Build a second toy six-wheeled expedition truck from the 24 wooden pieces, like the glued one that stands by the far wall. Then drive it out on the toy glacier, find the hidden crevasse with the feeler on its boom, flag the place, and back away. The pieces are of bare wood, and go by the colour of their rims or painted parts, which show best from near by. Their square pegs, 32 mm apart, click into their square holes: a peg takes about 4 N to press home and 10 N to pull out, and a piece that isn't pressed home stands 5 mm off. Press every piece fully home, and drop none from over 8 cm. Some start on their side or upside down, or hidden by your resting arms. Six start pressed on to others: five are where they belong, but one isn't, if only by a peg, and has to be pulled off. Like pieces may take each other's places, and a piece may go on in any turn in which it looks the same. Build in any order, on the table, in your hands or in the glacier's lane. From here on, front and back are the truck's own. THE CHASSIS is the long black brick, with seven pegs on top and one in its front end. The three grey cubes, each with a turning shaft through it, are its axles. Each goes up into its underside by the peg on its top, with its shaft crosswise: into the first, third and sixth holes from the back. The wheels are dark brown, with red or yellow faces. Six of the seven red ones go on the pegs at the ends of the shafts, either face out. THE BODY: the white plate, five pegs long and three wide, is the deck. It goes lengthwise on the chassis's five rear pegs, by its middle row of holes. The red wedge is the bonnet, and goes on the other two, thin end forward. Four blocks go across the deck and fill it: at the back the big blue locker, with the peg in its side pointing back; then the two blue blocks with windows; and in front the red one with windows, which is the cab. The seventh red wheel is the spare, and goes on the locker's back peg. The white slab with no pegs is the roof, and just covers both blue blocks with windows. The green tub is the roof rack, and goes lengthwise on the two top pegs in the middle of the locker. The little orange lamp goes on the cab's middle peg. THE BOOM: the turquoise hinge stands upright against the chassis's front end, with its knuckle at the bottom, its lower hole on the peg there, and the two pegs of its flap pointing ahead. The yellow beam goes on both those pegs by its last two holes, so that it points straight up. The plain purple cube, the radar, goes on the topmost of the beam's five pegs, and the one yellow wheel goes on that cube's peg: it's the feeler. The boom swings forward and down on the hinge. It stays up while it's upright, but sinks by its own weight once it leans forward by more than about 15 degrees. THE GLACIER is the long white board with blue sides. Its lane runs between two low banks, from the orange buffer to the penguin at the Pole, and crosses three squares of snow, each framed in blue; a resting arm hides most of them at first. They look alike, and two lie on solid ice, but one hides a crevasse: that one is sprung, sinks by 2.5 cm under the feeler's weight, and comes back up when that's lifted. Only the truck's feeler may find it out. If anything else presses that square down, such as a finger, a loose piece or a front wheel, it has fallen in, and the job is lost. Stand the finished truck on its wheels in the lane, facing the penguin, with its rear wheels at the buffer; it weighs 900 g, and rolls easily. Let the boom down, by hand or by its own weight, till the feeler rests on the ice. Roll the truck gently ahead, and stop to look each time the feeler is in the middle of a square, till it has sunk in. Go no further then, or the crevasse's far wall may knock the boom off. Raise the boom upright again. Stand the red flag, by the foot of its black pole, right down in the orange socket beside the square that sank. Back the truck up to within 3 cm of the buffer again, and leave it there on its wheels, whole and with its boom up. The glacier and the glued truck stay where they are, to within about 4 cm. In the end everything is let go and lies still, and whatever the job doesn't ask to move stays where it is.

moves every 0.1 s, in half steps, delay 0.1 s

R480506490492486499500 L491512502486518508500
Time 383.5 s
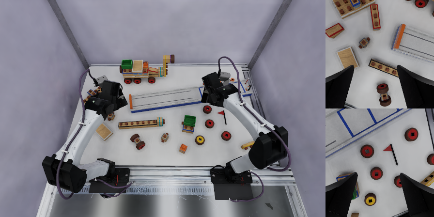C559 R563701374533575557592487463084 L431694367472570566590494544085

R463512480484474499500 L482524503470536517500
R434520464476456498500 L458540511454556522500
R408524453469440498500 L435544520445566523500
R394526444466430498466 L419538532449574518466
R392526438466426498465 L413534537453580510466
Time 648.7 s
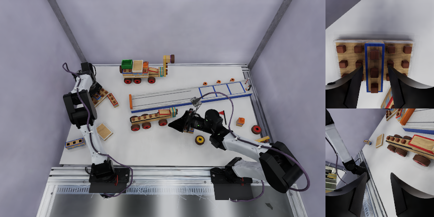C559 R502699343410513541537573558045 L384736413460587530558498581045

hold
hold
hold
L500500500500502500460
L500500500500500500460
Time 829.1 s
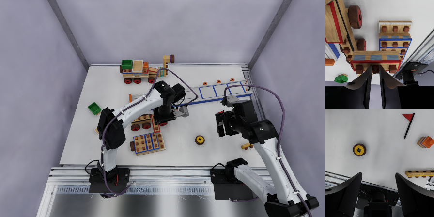C559 R564697335486581557596499526066 L488710344498600500520501402013

L557558456504494485490
L534564482505494486490
L522560496505494486490
L515548496503494490490
L509540496502494493490
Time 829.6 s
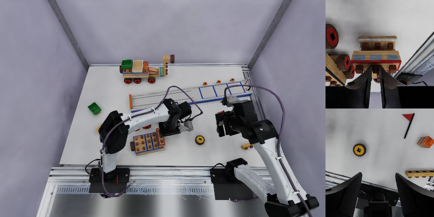C559 R564697335486581557596499526066 L492725335498600500519500402013

L500500500500500500490
L500500500
L502480503
L504480502
L503482498503498490490
L501484492505496479490
L501486492505496479490
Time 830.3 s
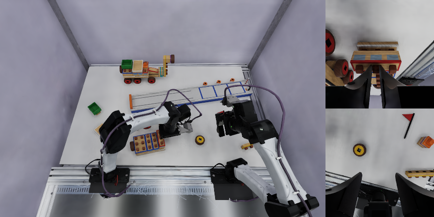C559 R564697335486581557596499526066 L492729335498600500519500402013

L502480493504496482490
L506482498500496490490
L507482500500496493490
L503482498498498494490
L503482498498498494490
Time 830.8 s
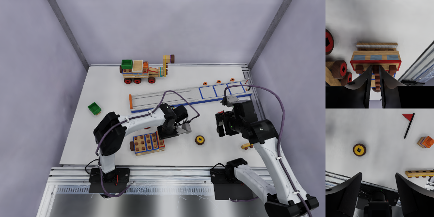C559 R564697335486581557596499526066 L491729334504600501519501402013

L503482498
L504482499
L506484501
L506486501
L504492502
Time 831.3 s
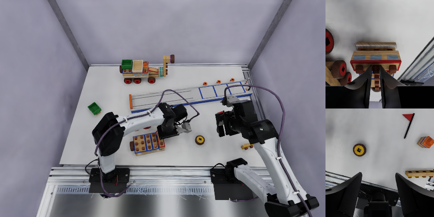C559 R564697335486581557596499526066 L492728334506600501520499402013

L504494502
L505496504
L505496504
L504498502
hold
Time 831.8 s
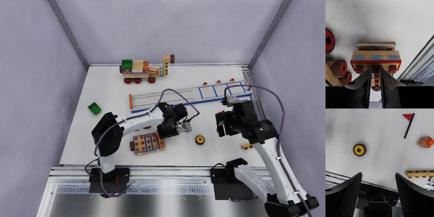C559 R564697335486581557596499526066 L492727334507600501520499402013

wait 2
L500506500
L500512500
L500514500
L499514498
L499514498
L497514500
L497514500
L497514500
L497514500
L497514500
L496514498
L495512496
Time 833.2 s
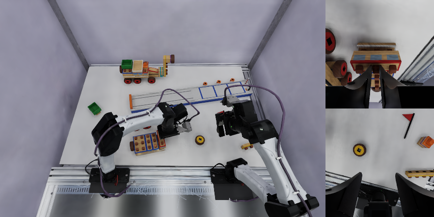C559 R564697335486581557596499526066 L492727334507600501520500402013

L496508498
L499506498
hold
hold
L499504498
L499504498
L499504498
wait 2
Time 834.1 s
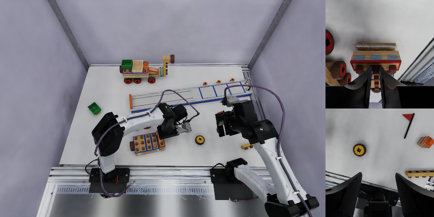C559 R564697335486581557596499526066 L492729334507600501520499402013

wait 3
L496504501500500503490
L493510500
L493510500
L496508501
hold
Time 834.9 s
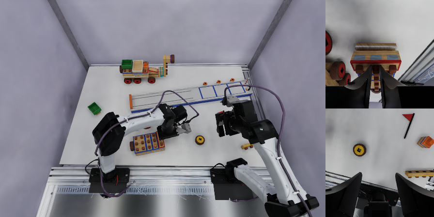C559 R564697335486581557596499526066 L492730333506600500520499402013

hold
hold
L498506501
L498510501
L498510501
L498508501
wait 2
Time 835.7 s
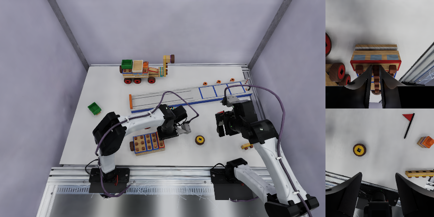C559 R564697335486581557596499526066 L491731334505600501520499402013

hold
L498512497498500504490
L496524495496500505490
L495532494495500506490
L495532494495500506490
L494538492495500506490
L493542490493500508490
L493548490492500509490
L493552488492500509490
L492556486490500510490
L489552486490500510490
L492552486492500509490
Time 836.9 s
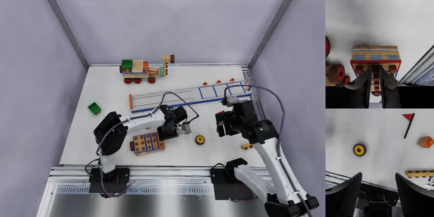C559 R564697335486581557596499526066 L491732334505600500520499402013

L492552486492500509490
L490552487492500509490
L490552487492500509490
L490552487492500509490
L492552486492500509490
L492552486492500509490
L492552486492500509490
L495526494496500505490
L500500500501500502490
L500500500501500502514
L500502500500500503514
L500502500500500503513
L501502492
L501502492
L501502492
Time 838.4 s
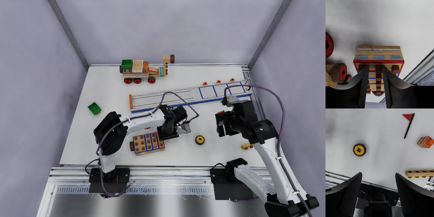C559 R564697335486581557596499526066 L491732335504600502520502402025

L501502492
L502476489494498505500
L498452484492496509500
L491426502492484506500
L488406521500472500500
L462406546505452496500
L433414564506436495500
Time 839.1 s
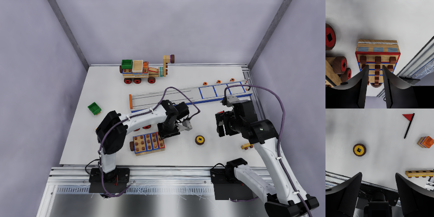C559 R564697335486581557596499526066 L492725336501600499526499404026

L406424572509424496540
L399424572512420493540
L399426565517420493540
L395436560517420493519
L389450552516420495514
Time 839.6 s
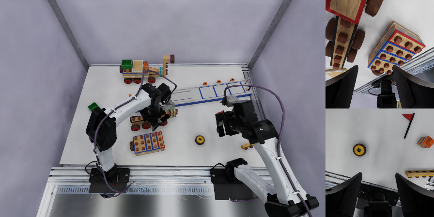C559 R564697335486581557596499526066 L475717349502600501567499426073

L383462544515418496505
L378476533514418499500
L380482529514418499500
L380488526516416501500
L383492530520416500500
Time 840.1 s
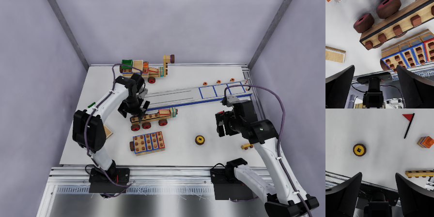C559 R564697335486581557596499526066 L453715357501600504595500470082

L383500527521416502500
L382504522521416502500
L383508520522416503500
L383514517524414505500
L382522512525416507500
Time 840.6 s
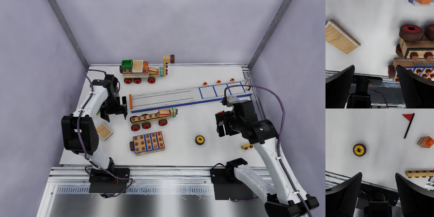C559 R564697335486581557596499526066 L430719359498600506597501524082

L383528510526416508500
L388540503526422508500
L394548501526426511500
L424552489517448510500
L451550484512466509500
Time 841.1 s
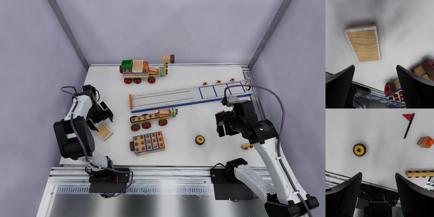C559 R564697335486581557596499526066 L410731354493600507574500568082

L472526496510482510500
L479504508513490510500
L480488520514494512500
L479484518513496510500
L481484511510496510500
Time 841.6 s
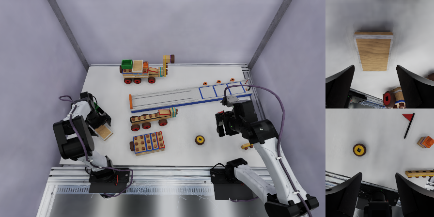C559 R564697335486581557596499526066 L408737352493600507567500575082

L482484509510496510500
L484486509509498508500
L488490507506498508500
L494496502
hold
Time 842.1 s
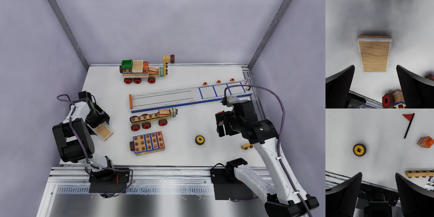C559 R564697335486581557596499526066 L406735353488599511566499576082

hold
hold
hold
L503514498
L503524498
L503530498
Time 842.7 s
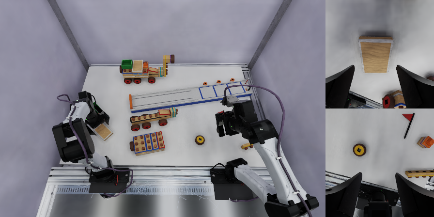C559 R564697335486581557596499526066 L405736353487599511565500576082

L501528502
L499526506
L501526504
L501528502
L503530500
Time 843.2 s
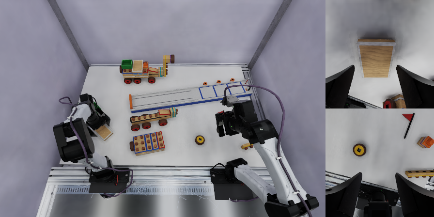C559 R564697335486581557596499526066 L405739352487598512565500576082

L503526500
L503520500
L501514502
L501512502499502498491
L503512500498502497491
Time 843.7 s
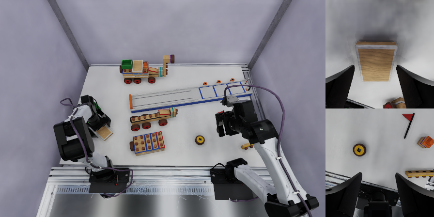C559 R564697335486581557596499526066 L406742352487598512565499576081

L504512499498502497493
L503510498
L503506498
hold
L503500500499502498460
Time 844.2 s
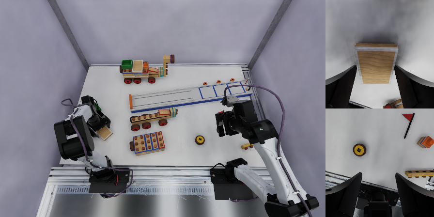C559 R564697335486581557596499526066 L406743352487599511565500576074

L503500500499502498460
L503500500499502498460
L501500502499502498460
L500500500500502500460
hold
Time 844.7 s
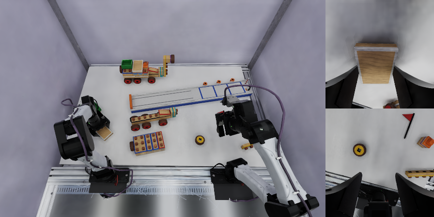C559 R564697335486581557596499526066 L406743352487599511565500576063

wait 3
L506476485493500498490
L514450472486498495490
L542412476485504496490
L568378492490508497490
L607364503500518500490
L630368501504522502490
L646390482502524503490
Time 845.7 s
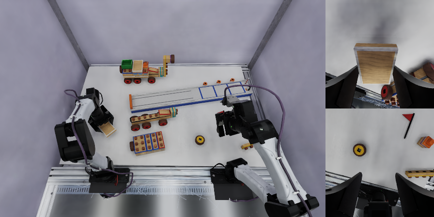C559 R564697335486581557596499526066 L417729353491599509573501568063

L649408469500524503490
L648426458502522503490
L647434456505522504490
L648452450508522501490
L652464450513524500490
